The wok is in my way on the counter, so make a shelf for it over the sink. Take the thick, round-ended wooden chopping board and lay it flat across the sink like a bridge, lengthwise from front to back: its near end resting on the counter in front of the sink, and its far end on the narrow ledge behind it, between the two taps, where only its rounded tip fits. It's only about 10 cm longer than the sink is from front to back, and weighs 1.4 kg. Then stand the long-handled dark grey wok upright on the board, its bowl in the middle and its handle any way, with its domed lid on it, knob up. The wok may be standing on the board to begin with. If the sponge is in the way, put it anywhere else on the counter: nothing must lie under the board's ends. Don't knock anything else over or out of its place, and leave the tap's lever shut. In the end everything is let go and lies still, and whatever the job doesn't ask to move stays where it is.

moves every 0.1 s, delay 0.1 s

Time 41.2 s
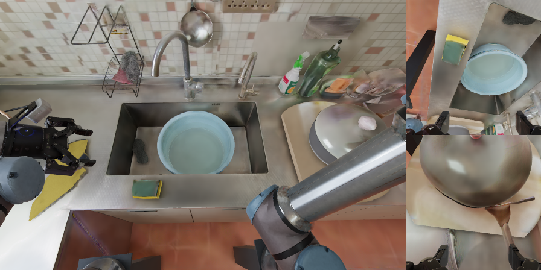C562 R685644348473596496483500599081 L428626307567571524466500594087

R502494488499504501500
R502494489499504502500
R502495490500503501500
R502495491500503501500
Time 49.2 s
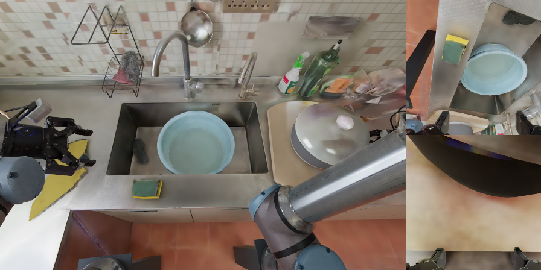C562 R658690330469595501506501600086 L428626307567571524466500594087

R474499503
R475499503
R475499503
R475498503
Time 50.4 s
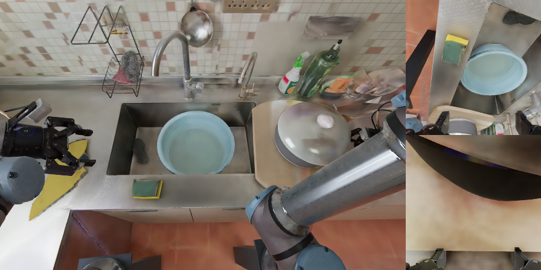C562 R642690331469595501506501600086 L428626307567571524466500594087

R474499503
R475499503
R475499503
R475499503
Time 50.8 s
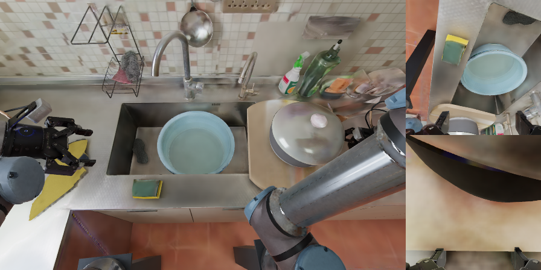C562 R635690331469595501506501600086 L428626307567571524466500594087

R474499503
R475499503
R474499503
R474499503
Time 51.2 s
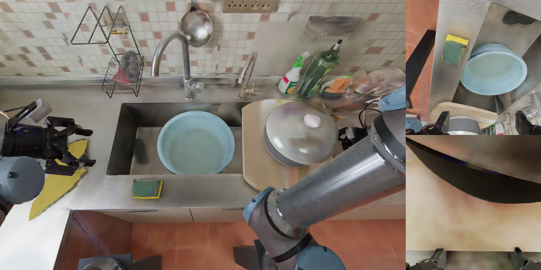C562 R629690332469595501506501600086 L428626307567571524466500594087

R474499503
R475499503
R475499503
R475499503
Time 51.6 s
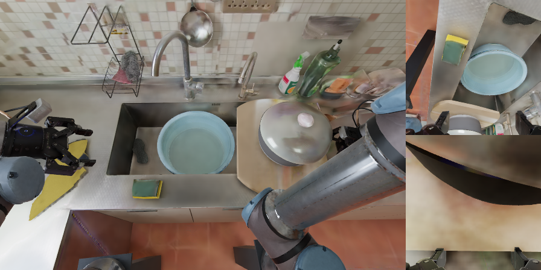C562 R624690332469595501506501600086 L428626307567571524466500594087

R474499503
R475499503
R475499503
R475499503
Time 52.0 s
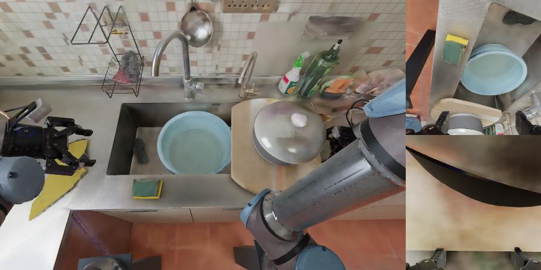C562 R618690333469595501506501600086 L428626307567571524466500594087

R476499503
R477499503
R481499503
R482499503
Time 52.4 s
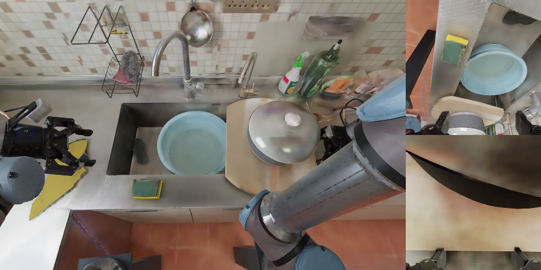C562 R612690333469595501506501600086 L428626307567571524466500594087

R484499502
R484499502
R485499502
R486499502
